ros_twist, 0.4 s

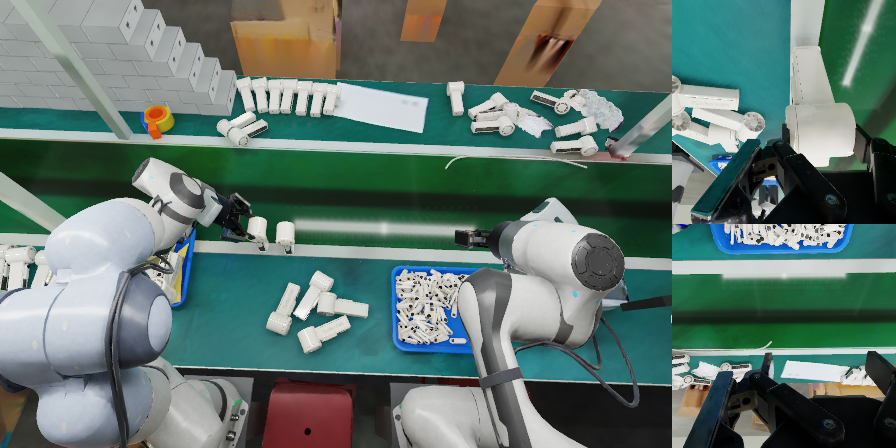R 355 -340 405, 50 2 -86, -2 100 1, 88. L 469 221 160, 1 -57 -82, 100 1 1, 58. Camera 11 -21 1114, 45 0 -89, 3 -100 2

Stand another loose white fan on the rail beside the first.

right_twist: {linear: {x: 0.000, y: 0.000, z: 0.000}, angular: {x: 0.00, y: 0.00, z: 0.00}}
right_gripper: {position: 0.088}
left_twist: {linear: {x: 0.004, y: 0.000, z: -0.040}, angular: {x: 0.01, y: -0.02, z: 0.00}}
left_gripper: {position: 0.018}
